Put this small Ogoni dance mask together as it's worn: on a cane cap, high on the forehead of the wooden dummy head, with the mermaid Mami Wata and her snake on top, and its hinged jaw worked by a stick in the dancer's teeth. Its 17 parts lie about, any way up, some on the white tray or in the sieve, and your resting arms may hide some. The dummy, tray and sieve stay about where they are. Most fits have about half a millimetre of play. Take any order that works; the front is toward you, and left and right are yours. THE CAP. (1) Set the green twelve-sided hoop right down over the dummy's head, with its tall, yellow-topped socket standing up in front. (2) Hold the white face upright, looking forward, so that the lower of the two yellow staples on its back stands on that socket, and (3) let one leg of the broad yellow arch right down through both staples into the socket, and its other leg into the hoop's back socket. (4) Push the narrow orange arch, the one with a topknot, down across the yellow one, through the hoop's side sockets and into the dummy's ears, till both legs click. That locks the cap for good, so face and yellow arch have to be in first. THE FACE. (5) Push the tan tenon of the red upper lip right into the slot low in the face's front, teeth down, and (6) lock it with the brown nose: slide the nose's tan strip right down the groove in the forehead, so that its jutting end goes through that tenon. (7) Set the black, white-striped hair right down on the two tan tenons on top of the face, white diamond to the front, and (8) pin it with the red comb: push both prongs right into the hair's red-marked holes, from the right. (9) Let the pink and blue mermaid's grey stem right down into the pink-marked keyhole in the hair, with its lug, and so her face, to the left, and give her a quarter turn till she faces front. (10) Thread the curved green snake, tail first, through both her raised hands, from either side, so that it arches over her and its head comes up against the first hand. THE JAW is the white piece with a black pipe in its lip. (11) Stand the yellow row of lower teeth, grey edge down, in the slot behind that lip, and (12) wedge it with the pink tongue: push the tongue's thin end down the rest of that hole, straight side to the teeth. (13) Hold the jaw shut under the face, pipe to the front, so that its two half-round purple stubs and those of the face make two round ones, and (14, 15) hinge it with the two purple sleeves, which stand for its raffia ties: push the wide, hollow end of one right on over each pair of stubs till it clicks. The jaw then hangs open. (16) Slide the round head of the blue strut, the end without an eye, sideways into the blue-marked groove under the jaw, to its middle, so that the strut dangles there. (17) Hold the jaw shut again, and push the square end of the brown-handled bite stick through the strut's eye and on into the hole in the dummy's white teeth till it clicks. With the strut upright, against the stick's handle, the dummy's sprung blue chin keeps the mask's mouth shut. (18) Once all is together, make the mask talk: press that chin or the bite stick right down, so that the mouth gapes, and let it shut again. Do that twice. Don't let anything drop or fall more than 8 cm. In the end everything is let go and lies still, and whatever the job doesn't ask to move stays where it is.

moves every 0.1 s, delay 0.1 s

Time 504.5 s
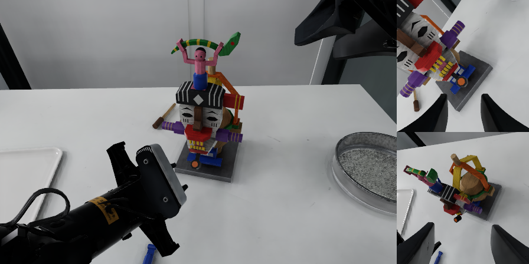C540 R532530322454565560588543521050 L492586319557536574545561435031

L498521479476499493500
L498521480476498493500
L498520480476497494500
L498519480475497495500
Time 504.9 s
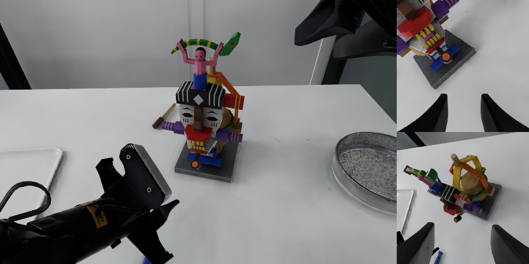C540 R532530322454565560588543521050 L489591315556548567556538426031

L498518480475496496500
L498518480476496497500
L499515481477495498500
L499512483477495498500
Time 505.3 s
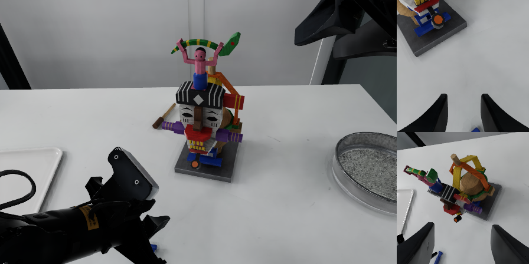C540 R532530322454565560588543521050 L485597310553563558564515425031

L500511484477494499500
L499510485477493499500
L499510485478493501500
L500509486478492502500
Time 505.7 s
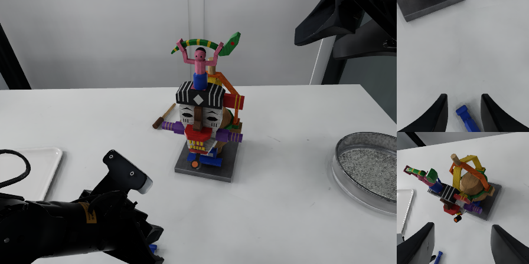C540 R532530322454565560588543521050 L482601307548574547573496431031

L500509486478491503500
L498510487479492505500
L499508489485496505500
L499507490485495505500
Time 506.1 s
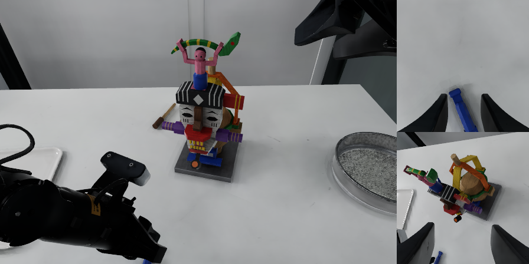C540 R532530322454565560588543521050 L481602304542584535581483444031

L499507490484494506500
L500506492487496506500
L499506491486495507500
L498506491485494508500
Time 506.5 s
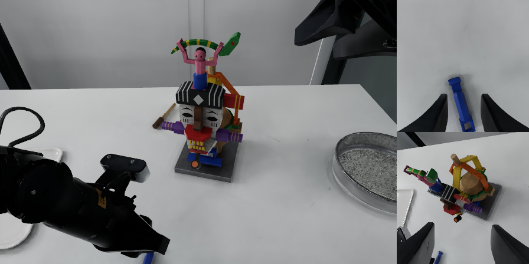C540 R532530322454565560588543521050 L480603303537589525586477455031

L498506491483491510500
L497505491482490511500
L497504492482489512500
L497503493483488513500
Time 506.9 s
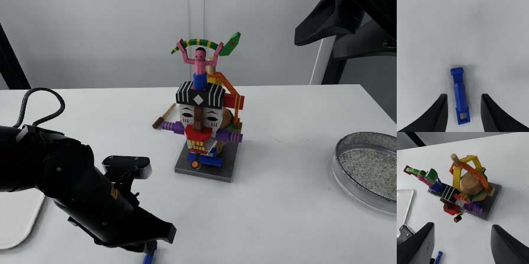C540 R532530322454565560588543521050 L480604302527596511594477473031

L498503494488493510500
L498503495493498508500
L498502496497502505500
L499502497499503504500
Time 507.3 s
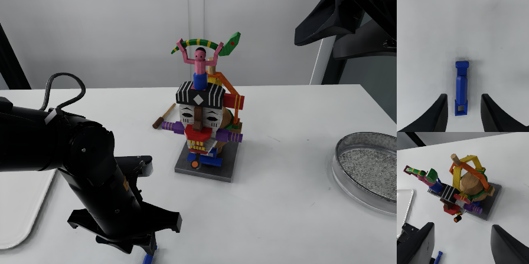C540 R532530322454565560588543521050 L479605301521598504597480483031

L499501497499503504500
L500501497499503504500
L500501497499502503500
L500501497
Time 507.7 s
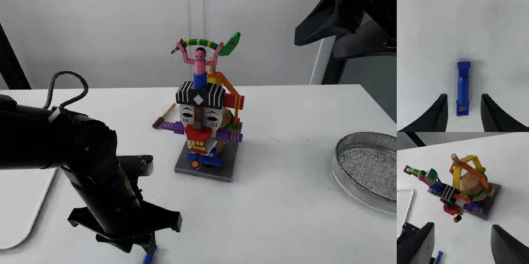C540 R532530322454565560588543521050 L479605301519598504597482482031

L500501498
hold
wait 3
L503500499501500507500
L505500498501501513500
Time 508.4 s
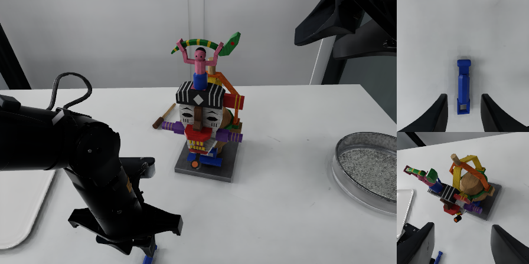C540 R532530322454565560588543521050 L479605301517599503597484481031

L503500498501501512500
L499500499501500507500
L498500499
hold
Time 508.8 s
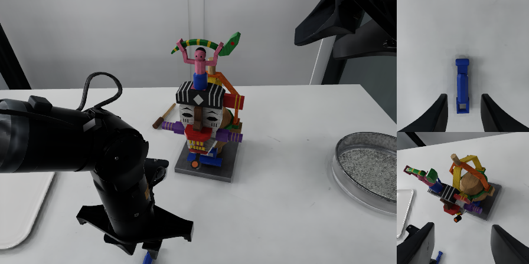C540 R532530322454565560588543521050 L480605300506600504598495480031

hold
hold
L500509500
L500516500
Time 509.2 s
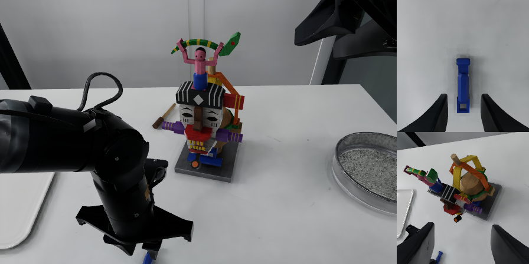C540 R532530322454565560588543521050 L480605300506600504598495480031

L500519500501500500500
L500518500
L500516500
L500514500
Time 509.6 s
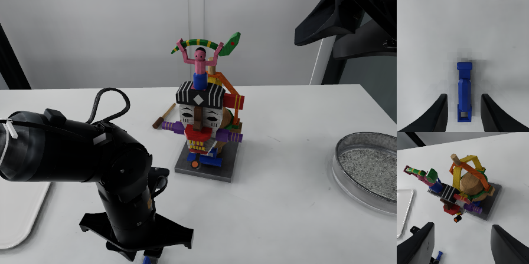C540 R532530322454565560588543521050 L480610300505600504598496480031

L500513500
L500512500
L499511500
L499510499
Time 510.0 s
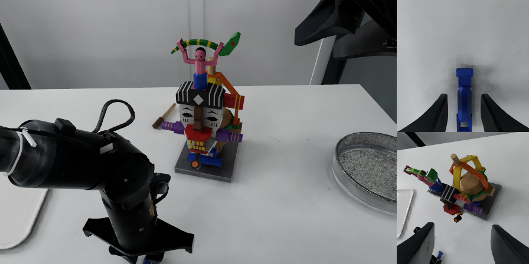C540 R532530322454565560588543521050 L480614300505600504598496480031

L499509499
L499507499
L499505499
L500504499
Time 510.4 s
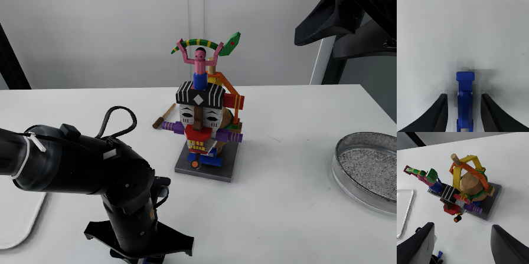C540 R532530322454565560588543521050 L480616300505600504598496480031

L499503499
L499503499
L499502499
hold
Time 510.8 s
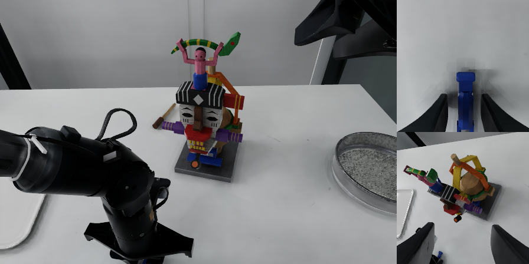C540 R532530322454565560588543521050 L480616300505600505598496480031

hold
L500500500500500500469
L500500500500500500469
L500500500500500500484
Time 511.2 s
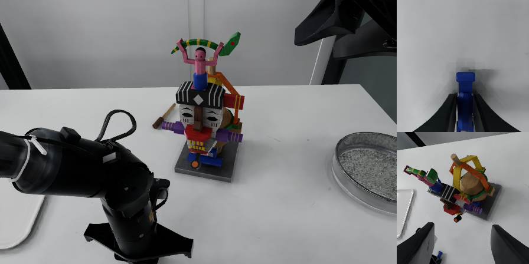C540 R532530322454565560588543521050 L480616300505600505598496480015

L500500500500500500488
L500500500500500500488
L500500500500500500488
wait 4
L500493500500497500490
L499486499499495500490
L500483499499488500490
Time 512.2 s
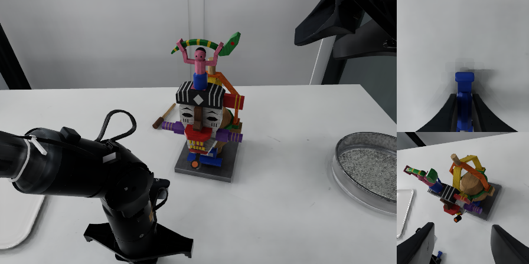C540 R532530322454565560588544521050 L480616300505600505598496482013

L502482501499482499490
L505483503499477499490
L507484504498476499490
L510485505498475499490
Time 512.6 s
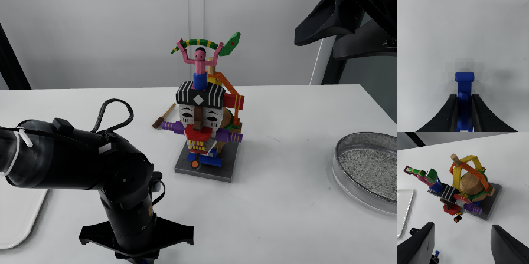C540 R532530322454565560588544521050 L480613300504600505600496499013

L511486505498475499490
L513488505498475499490
L514490504498475499490
L516492504498476499490
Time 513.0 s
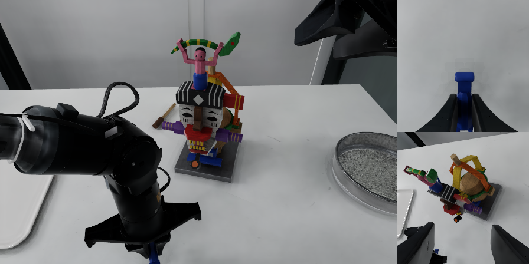C540 R532530322454565560588544521050 L484609304503600506596495529013

L516493505499476499490
L516495505499475499490
L516497505500475499490
L514500505500475500490
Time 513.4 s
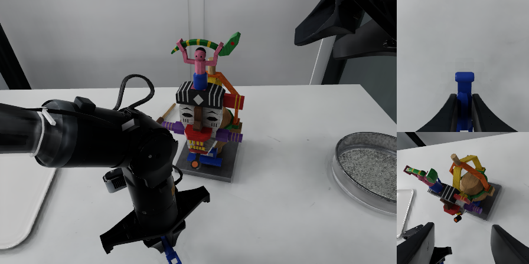C540 R532530322454565560588544521050 L489608306503600506586494550013

L512503504499476500490
L509508504499477501490
L506510504499479502490
L504507503499485502490
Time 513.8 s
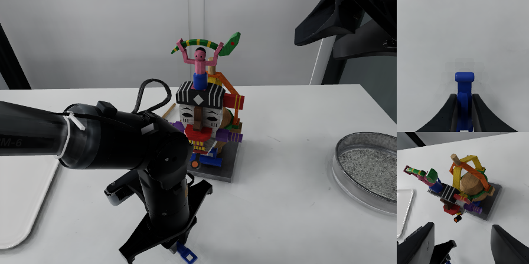C540 R532530322454565560588544521050 L492610307500600506570496571013

L503506503500491501490
L503505504501496500490
L503506504
L502507503
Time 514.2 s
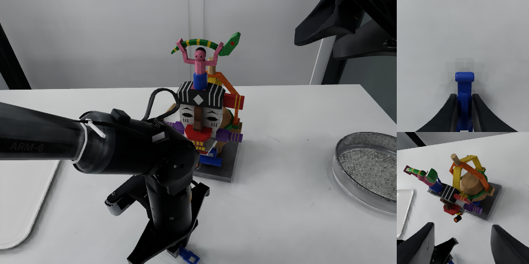C540 R532530322454565560588544521050 L492614307498600505563498578013

L502507502
L501508501
L500506500
L499503500
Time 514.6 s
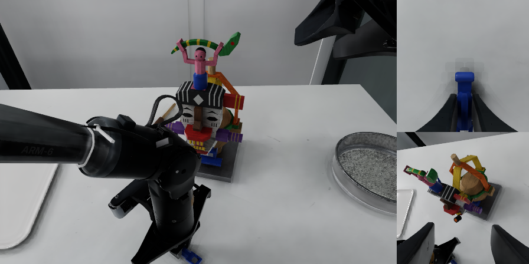C540 R532530322454565560588544521050 L493616308498600505563497578013

hold
hold
hold
hold
L499500500500500500517
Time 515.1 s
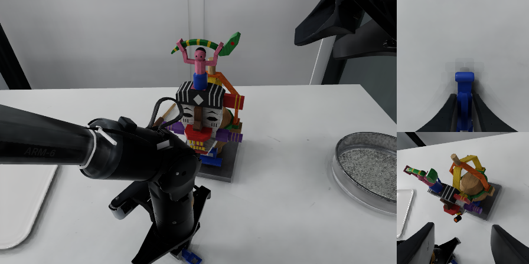C540 R532530322454565560588544521050 L492616308498600506562497578013

L499500500500500500517
L500500500500500500512
hold
hold
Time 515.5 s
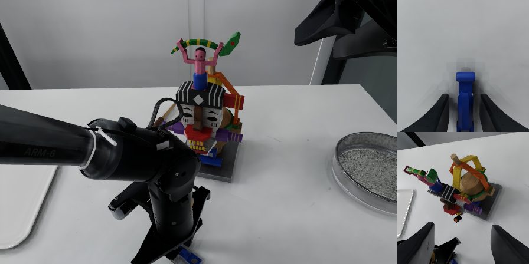C540 R532530322454565560588544521050 L492616307498600505562497578029

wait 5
L500489500
L500479499
L501471499497500496500
L501467498493499492500
L502473497488499487500
L503479496484499484500
